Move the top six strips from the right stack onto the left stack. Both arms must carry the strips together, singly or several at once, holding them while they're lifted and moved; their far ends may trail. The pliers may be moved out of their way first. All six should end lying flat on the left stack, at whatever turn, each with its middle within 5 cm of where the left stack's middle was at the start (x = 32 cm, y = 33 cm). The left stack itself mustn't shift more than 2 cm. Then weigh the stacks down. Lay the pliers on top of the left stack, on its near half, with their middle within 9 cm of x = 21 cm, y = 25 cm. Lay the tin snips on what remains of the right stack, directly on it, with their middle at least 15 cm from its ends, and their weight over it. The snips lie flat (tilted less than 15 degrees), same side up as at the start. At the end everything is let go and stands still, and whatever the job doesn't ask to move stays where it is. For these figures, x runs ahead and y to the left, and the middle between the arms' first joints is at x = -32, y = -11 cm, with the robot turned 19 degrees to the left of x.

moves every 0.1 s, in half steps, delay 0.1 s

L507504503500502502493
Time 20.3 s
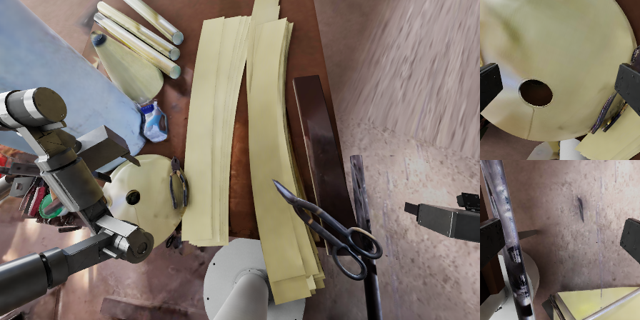C569 R597646261506596528598500481094e600631193 L385645294498600496586504550094e406619247

L509508509499502504494
L518512511497504505491
L522514513497506505493
L530518513497508507491
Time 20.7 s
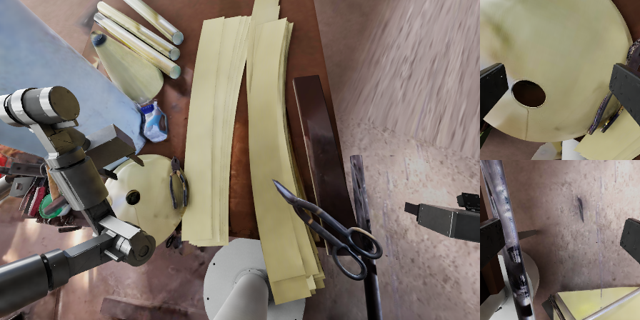C569 R597646261506596528598500481094e600631193 L389646296496600494588507547084e408619247

L537520514497508507493
L541520514497508507491e501504494
L543520515499508508493e495506497
L543522513499508508491
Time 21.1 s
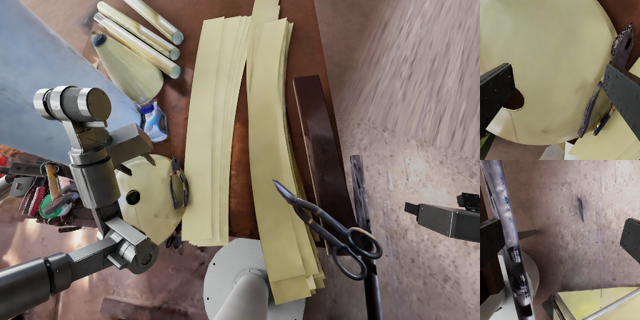C569 R597646261506596528598500481094e600631193 L398650299491599492591512541072e411619245

L545522513497508509493
L546520511497506509491
L546518511499506508493e493502505
L542518510499506508494e482504511
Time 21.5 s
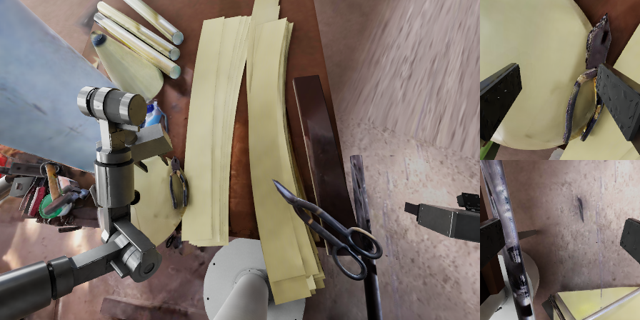C569 R597646261506596528598500481094e600631193 L409654301484598492592518535060e414618244

L536518508499506508500
L532514509499504508500
L528512508499502506500e490496514
L513506506e482502513
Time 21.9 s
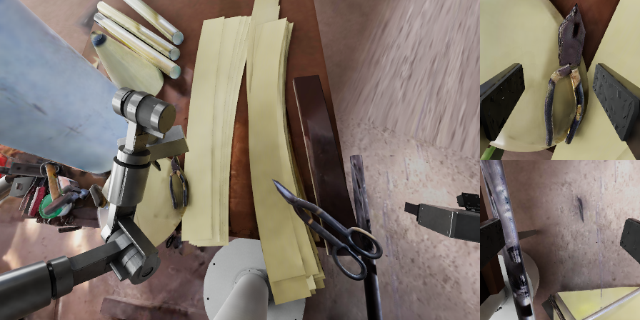C569 R597646261506596528598500481094e600631193 L417657302478597491592523531056e413618246

L497502505
L494502503
L496502501
hold
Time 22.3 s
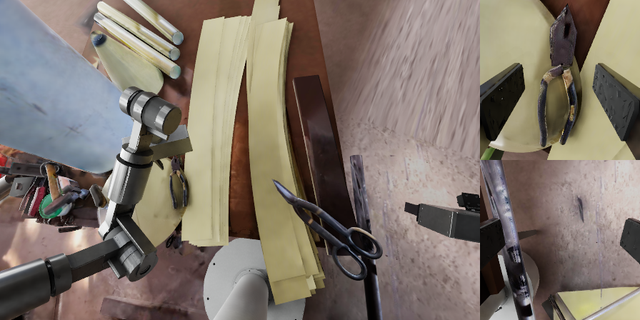C569 R597646261506596528598500481094e600631193 L418658303478597492592524531056e412618247

hold
L498506502502502500500
L496512501
L494526501500504500494
L492536501500506498494e452518504
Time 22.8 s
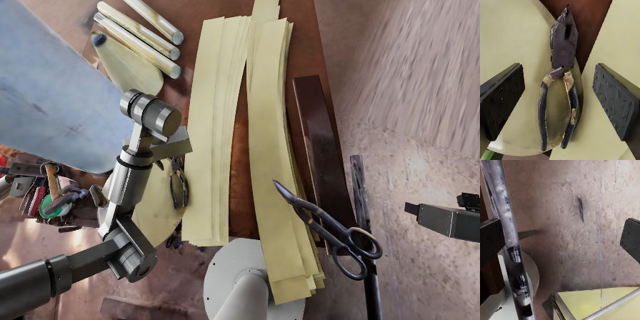C569 R597646261506596528598500481094e600631193 L418660303478597492592524530054e410619247

L490540500500506498495e442520503
L486540500500506500500
L492532499
L494524499
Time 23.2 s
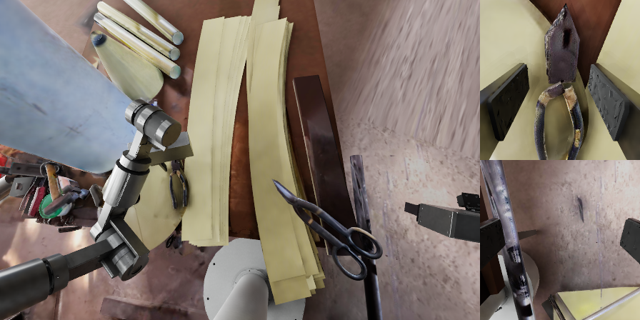C569 R597646261506596528598500481094e600631193 L416667304478597494594523526049e402622246

L498516498e467506507
L498510498e463504512
L496504501500502500460
L500500500500502500460
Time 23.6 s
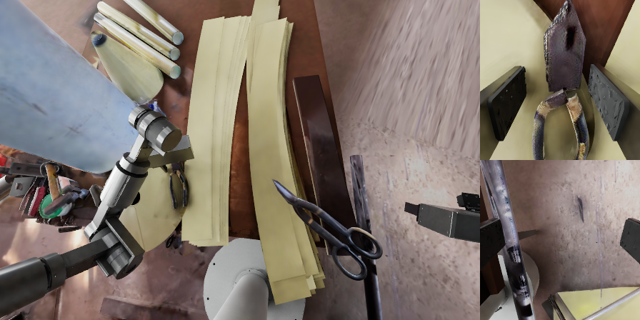C569 R597646261506596528598500481094e600631193 L415671303478597493594523526039e397623247

L502500500500500498470
L500500500500500500470
L500500500500500500470
hold
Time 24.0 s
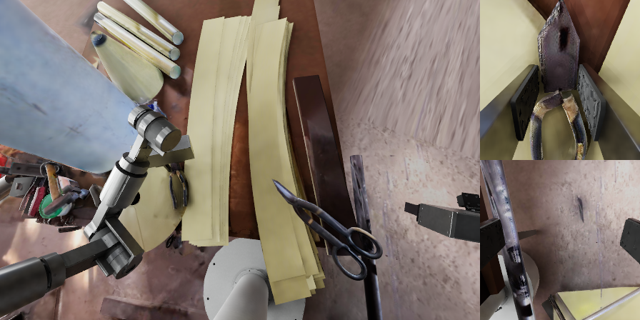C569 R597646261506596528598500481094e600631193 L415671303479597493594522526030e397623247

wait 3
L500496500
L500490500
L499480508502502498490
L499472518e480486527
L500474549501506494490e471472549
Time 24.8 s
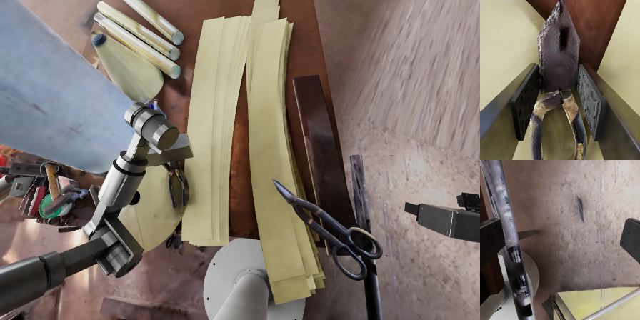C569 R597646261506596528598500481094e600631193 L415668304480598494594521525030e396622249

L496476578502510489490
L495484606503512483490
L496490626505516479490
L494496630505516481490
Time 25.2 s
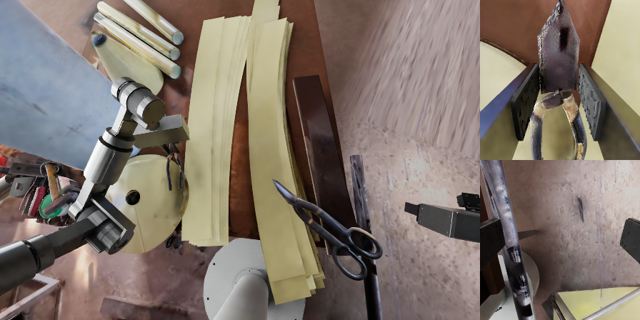C569 R597646261506596528598500481094e600631193 L415665322489599497598512517030e391614261

L494498627503514483490
L493506610502510488490
L493514598503506491490
L495520568
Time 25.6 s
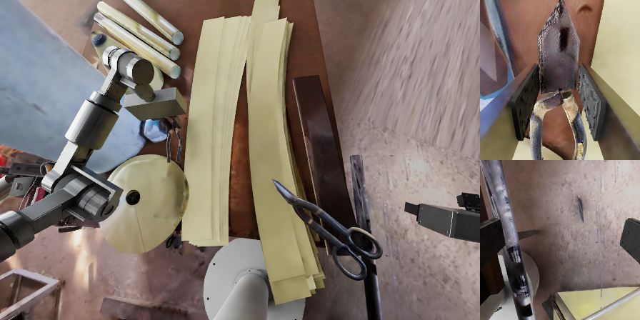C569 R597646261506596528598500481094e600631193 L414666344499600499600501508030e387600274

L497520545502502500490
L500518522
L502512510
L500506502500500500516
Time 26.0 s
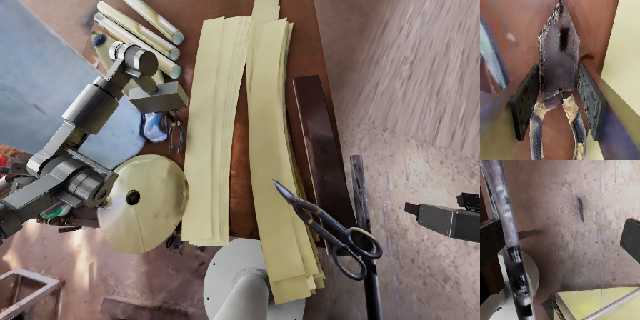C569 R597646261506596528598500481094e600631193 L412671354500600500600500506030e388590280

L500502500500500500516
L500500500500500500511
hold
hold
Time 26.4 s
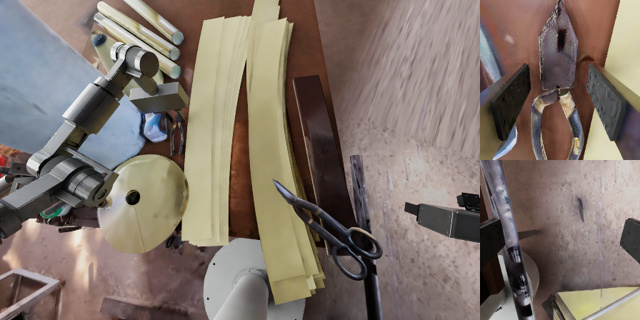C569 R597646261506596528598500481094e600631193 L412671355500600500600500506046e389590281

hold
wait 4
R519516507502498489486 L500490500
R539532516507498479486 L500482500
R555546516509496466480 L500464500
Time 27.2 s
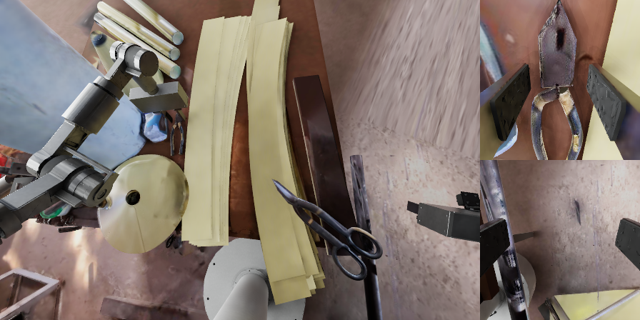C569 R598647262508595530598497482086e601631192 L413671354500600500600500506046e389590281

R561552515512494460484 L500450500
R562550506515492453480 L519460495503500491500
R561546498516490451484 L540474485505500483500
R548536484518486449479 L558488472508500474500
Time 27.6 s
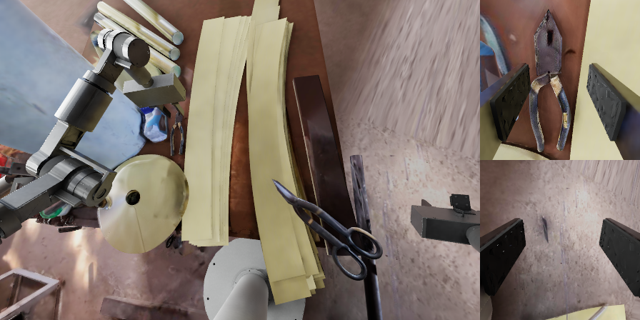C569 R613658266537584541593467484057e605633173 L416661354504600502600496505046e388592279

R536528472518484447483 L569496465509500468500
R509516456516478447479 L579504451510500464500
R492502447516474449484 L588504443514498459500
R464492437515470453479 L592506431513498455500
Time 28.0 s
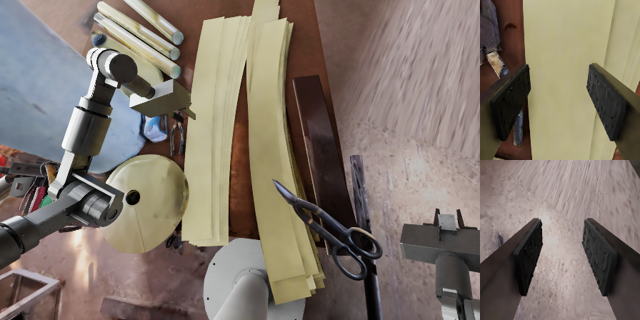C569 R618662260558558557576436488029e609632148 L431660346528596510596471504046e387607267

R443486432513468455483 L593504422513498453500
R419478424510464460483 L591500413515498453500
R404472420506462463487 L590498407514496451500
R394476418501460465500e495460408 L587496397512494449500e501574352
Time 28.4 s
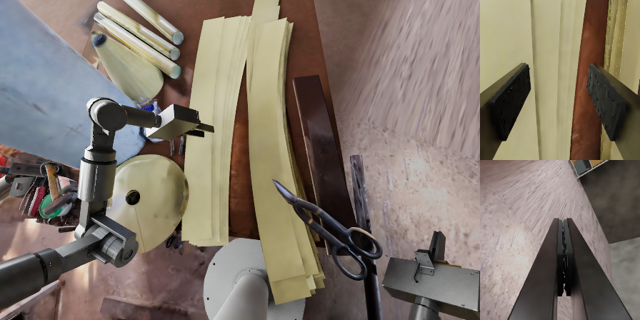C569 R605658245556533576554416497000e611625127 L451659330558579520580440501046e391625243

R386482417495456468500e500454413 L584492389510494450500e494562345
R379490416492454473500 L574490381509494452500
R380494418490452475500 L570484378509492452500
R375498427488452478500 L562480371509490452500e489520319
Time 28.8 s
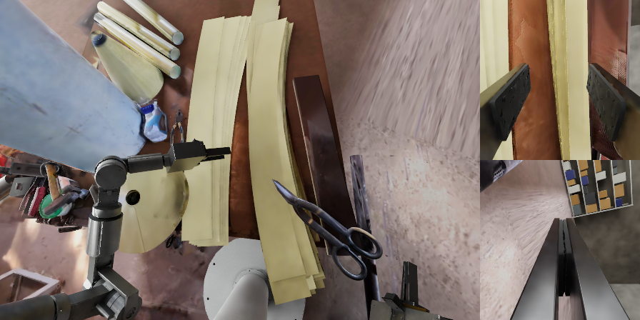C569 R580654228535526590532406514000e612617111 L468656307581550529553415497046e392637210

R370502434489452480500e500460447 L554478366507490454500e469506321
R362504449489452483500e485470454 L537482361506488459500
R360506460490454485500 L528480360502486461500
R359508480494456489500 L516482358499484466500e450462336
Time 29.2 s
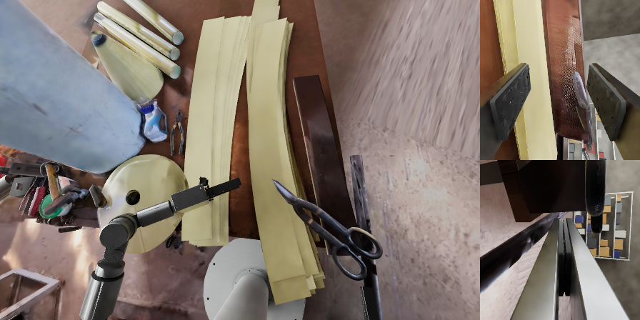C569 R552654216506530595509405530000e612610102 L478650280590519539524403494046e389637173

R359512492494460491500e456514489 L506482357499484470500e422454354
R374518510497468492500e437522488 L493502355497484478500
R385524518497476496500 L486516359493482481500
R417532538500488498500 L479534370492482487500e473428391
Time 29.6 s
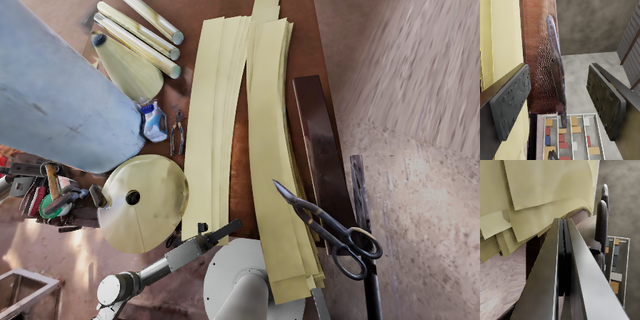C569 R524658215482534592493406533000e603614101 L479647251587501550504400494046e380626143

R439540552 L473546381491482491500e503426404
R464534542e446526515 L469556394491484495500
R478526528e460512500 L468560404493484495500
R489514510 L469562418495484497500
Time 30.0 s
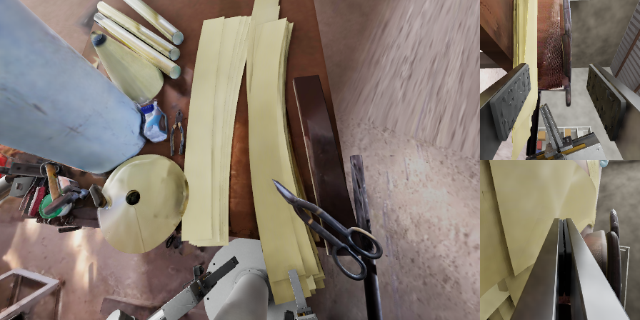C569 R513665224479534592492406533000e593621106 L474657227580499560500400498046e381612124

R498504502 L470562428496486499500e519474479
L475554443498488500500e501492494
L478548453498488500500
Re492494489 L488526476500494498500
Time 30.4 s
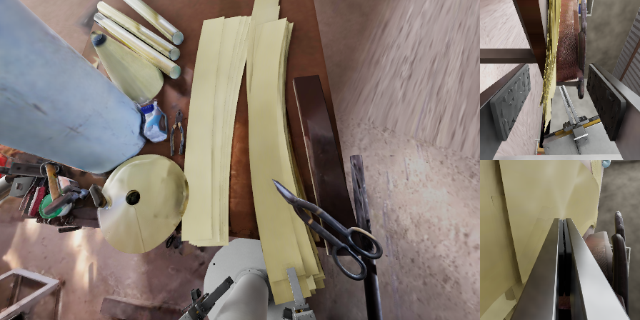C569 R512667224479534592492406533000e591621106 L468669213574500568500400499046e386607120

Re492494489 L497506494e492504503
hold
hold
hold
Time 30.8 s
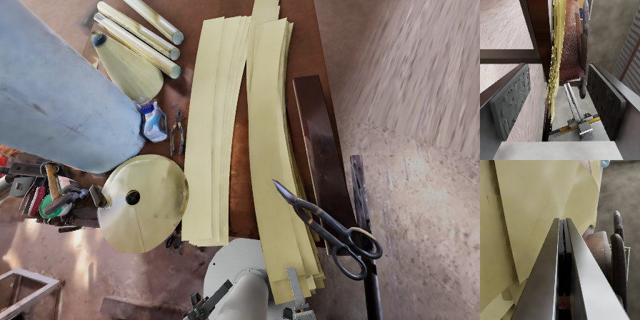C569 R512666224479534592492406533000e590621105 L467671212572499569499400499046e387607120

hold
R500502500
R498504500
hold
R500502500
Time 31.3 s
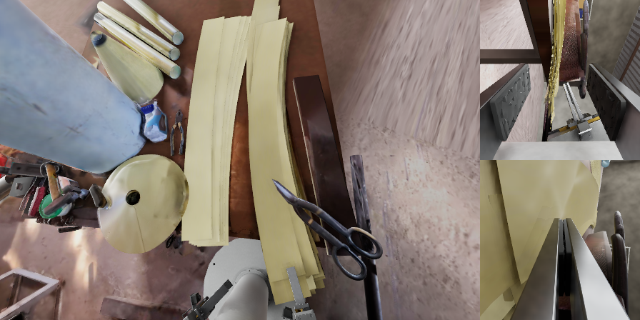C569 R512667225479534592492406533000e590621105 L467671212572499569499400499046e387607120

R500504500
hold
R500504500
R500504500e492494489
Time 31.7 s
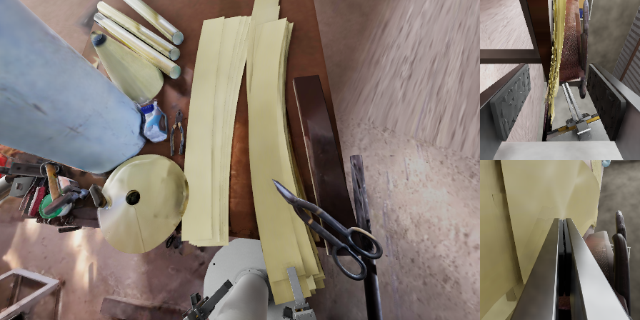C569 R513667224479534592492406533000e590621105 L467671212573499569499400499046e387607120

R500504500e490494487
R500504500
R500504500
hold
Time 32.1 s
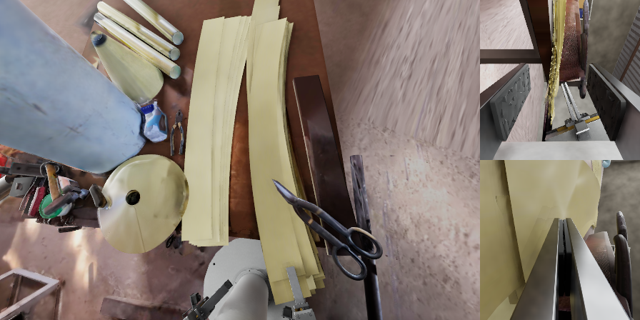C569 R512668225479534592492406533000e588621104 L467671212573499569499400499046e387607120

R500504500
R500506500
R500504500
hold
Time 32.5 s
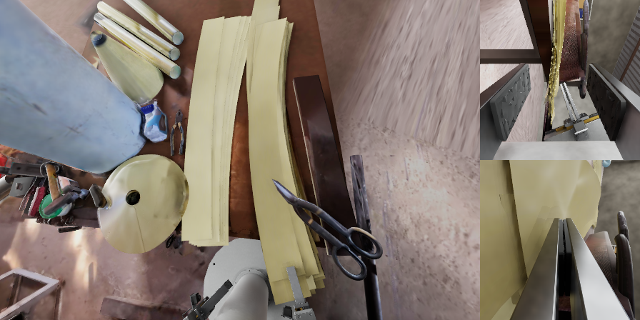C569 R512668225479534592492406533000e588621104 L467671212573499569499400499046e387607120

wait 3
R500496500
R500492500
R516490499
R533488501
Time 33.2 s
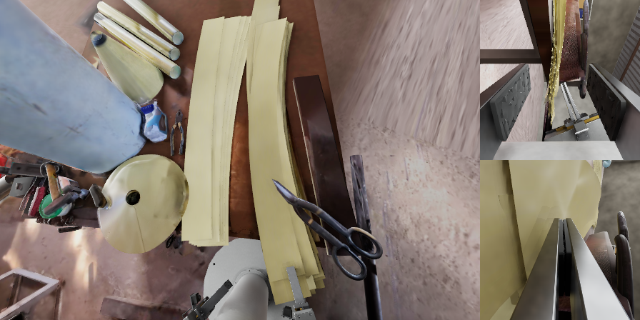C569 R513668225479534592492406533000e589620104 L467671212573499569499400499046e387607120

R563494502
R584498505
R592500504
R589500502
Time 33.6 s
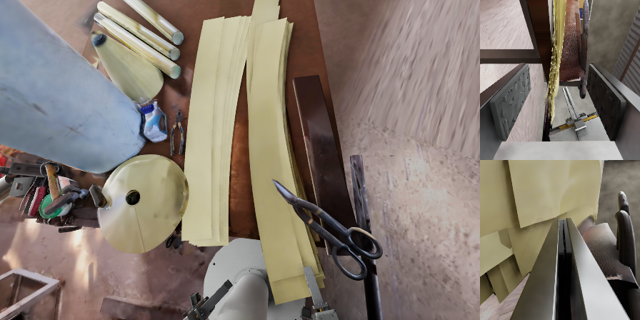C569 R526667225479534592492406533000e599617103 L467671212573499569499400499046e387607120

R563508502
R537514502
R512514500e497494492
R504514499e489498492
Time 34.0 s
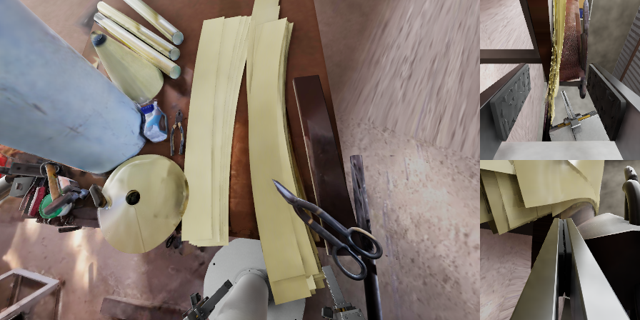C569 R537668226479534592492406533000e609613104 L467671212573499569499400499046e387607120

R500510500
R500506500
R498502500
hold
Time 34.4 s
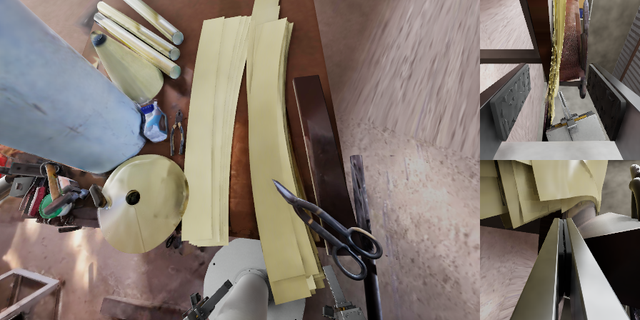C569 R538670226479534592492406533000e608613103 L467671212573499569499400499046e387607120

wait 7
R494500499
R486500500
R476500500
R469500499
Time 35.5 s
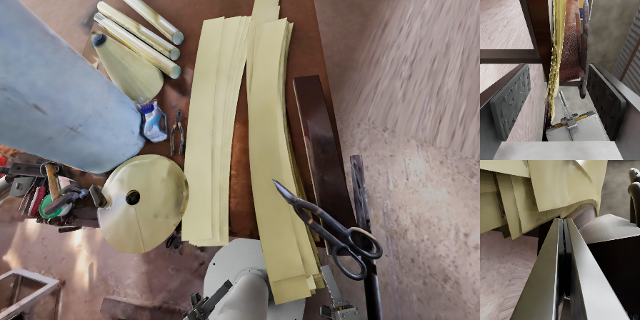C569 R536670226479534592492406533000e606614103 L467671212573499569499400499046e387607120

R465500497
R465500497
R469500499
R471500498
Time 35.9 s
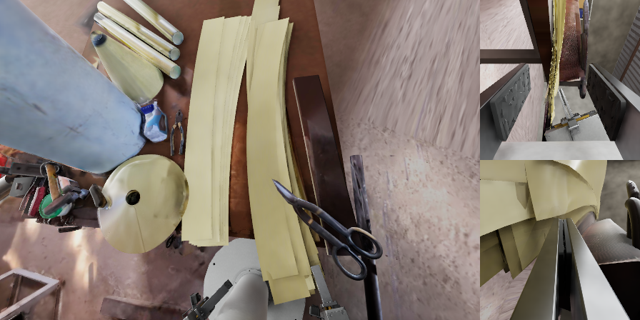C569 R529670226479534592492406533000e601616102 L467671212573499569499400499046e387607120

R484502499e476500492
R494504499e484498490
R498506500
hold
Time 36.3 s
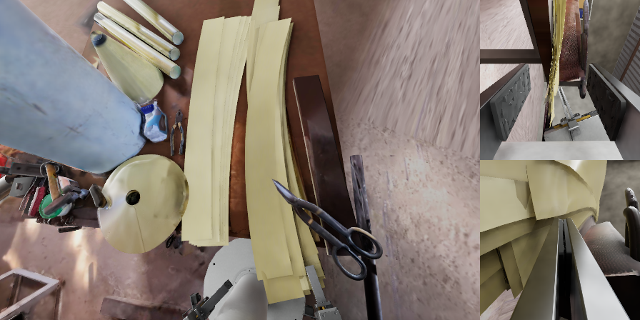C569 R526670225479534592492406533000e597616101 L467671212573499569499400499046e387607120

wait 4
R498502498
R496500499
R483500497
R471500497
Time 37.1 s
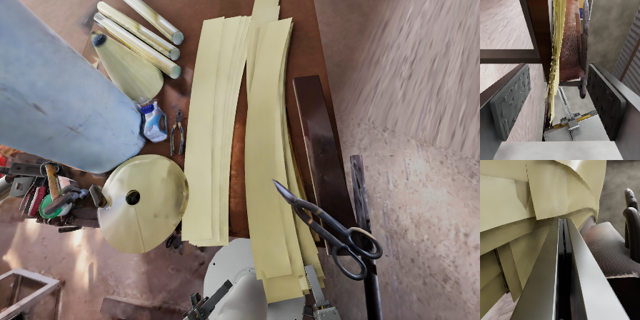C569 R525670226479533592492406532000e595617101 L467671212573499569499400499046e387607120

R457498497
R449500496
R445500497
R445500497
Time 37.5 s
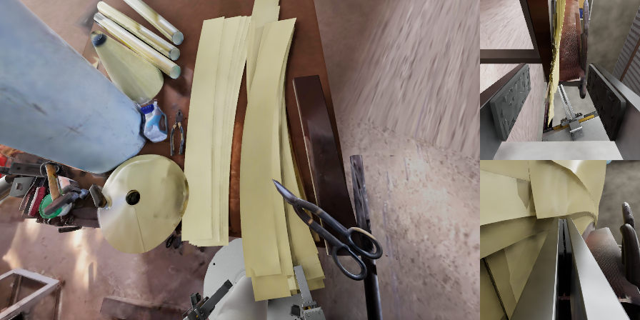C569 R516670225479534592492406533000e588619101 L467671212573499569499400499046e387607120

R449500498
R451500498
R465498499
R480494499
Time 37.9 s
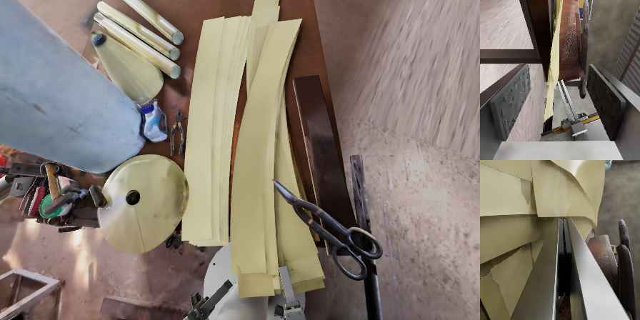C569 R506670224479534592492406533000e580620102 L467671212573499569499400499046e387607120

R499490492500500500514
R510488486500500500506
R508492464
R507498442498498500500
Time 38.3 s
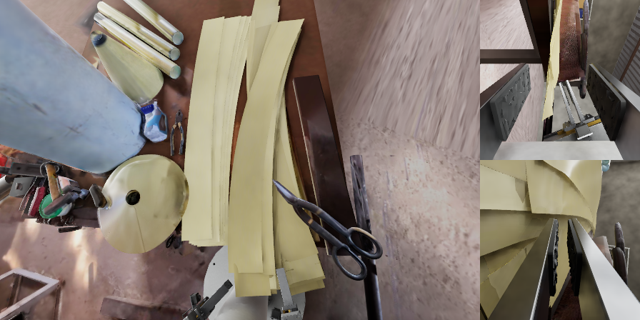C569 R505668222479534592492406533005e580619100 L467671212573499569499400499046e387607120

R503500429500496500511
R504502422500498500511
R501506431506498501516
R499508441513496504512
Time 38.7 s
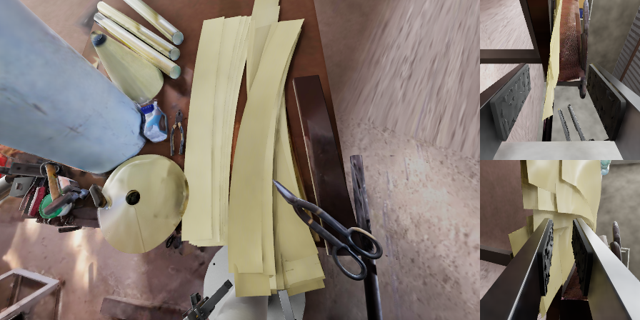C569 R506668208478533592493406532018e586615096 L467671212573499569499400499046e387607120

R494510464527494506524e516520526
R489514483538492508520e497540547
R487512494537492506520
R488510498533494507514
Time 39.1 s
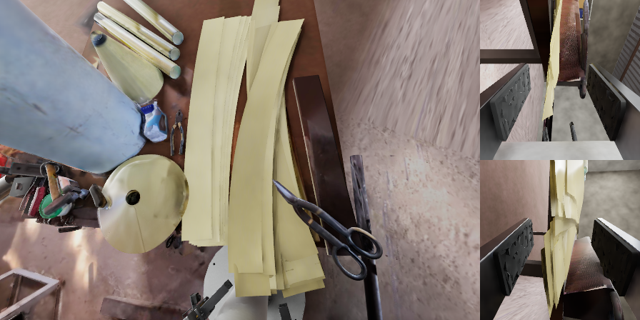C569 R505671200473513595497401513051e589619102 L467671212573499569499400499046e387607120

R492504501521498505506
R494500501510498500500e472498490
Re483492484
hold
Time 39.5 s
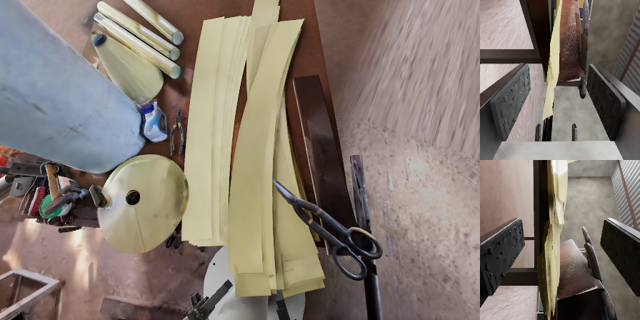C569 R504672200471499596500400499061e585624106 L467671212573499569499400499046e387607120

hold
hold
hold
hold
